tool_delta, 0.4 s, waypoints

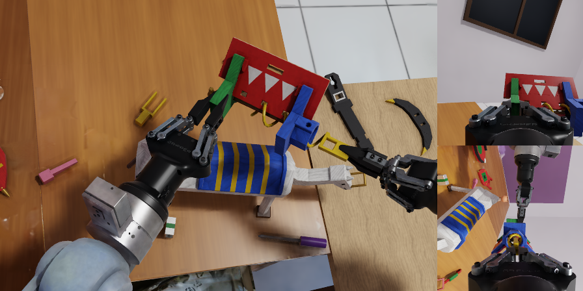R 252 586 219, -83 24 50, -20 -97 13, 6. L 89 610 297, 53 10 85, 83 -27 -49, 14. Camera 872, 13 93 35, 99 -14 0

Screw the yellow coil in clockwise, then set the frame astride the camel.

R500501504500501552494 L500499500500500500486
